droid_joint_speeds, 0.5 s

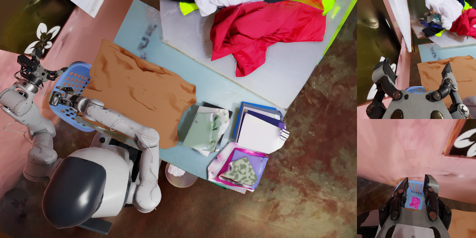R joints -30 -103 4 -70 -39 -4 18, 280 390 155, 5 95 -29, 100 -6 -1, 39. L joints 71 -63 -121 -131 35 -10 -76, 454 339 380, 92 -27 -27, -28 -96 -1, 121. Camera 489 -197 1419, -10 -5 -99, 35 -94 2

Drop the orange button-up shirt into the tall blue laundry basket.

[0.12, 0.43, 0.12, -0.54, 0.15, 0.07, 0.34, 0.67, 0.13, 0.18, 0.01, 0.00, -0.09, 0.11, 0.17, 0.00]
